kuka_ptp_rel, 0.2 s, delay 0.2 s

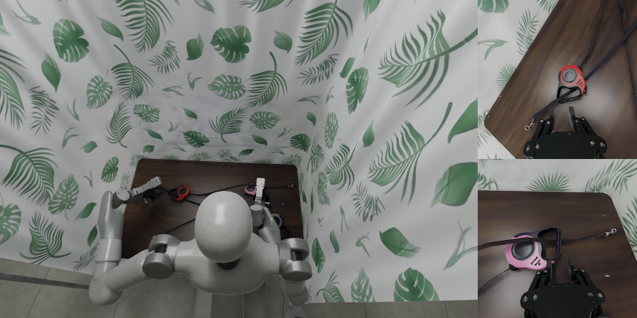R joints -12 10 -27 -116 30 49 -53, 403 -168 75, 71 -20 -68, -11 -98 17, 29. L joints 26 53 -29 -105 -6 17 -65, 371 383 162, 50 -42 -76, -81 -53 -24, 25. Camera -143 -15 1388, 51 -1 -86, 2 -100 2

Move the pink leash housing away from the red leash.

R: PTP_REL {A1 3.12, A2 -4.39, A3 0.36, A4 3.84, A5 0.14, A6 1.87, A7 -4.03}
R: GRIP(27.6)
L: PTP_REL {A1 -6.36, A2 6.17, A3 9.86, A4 0.46, A5 2.71, A6 -3.46, A7 -0.22}
L: GRIP(23.9)
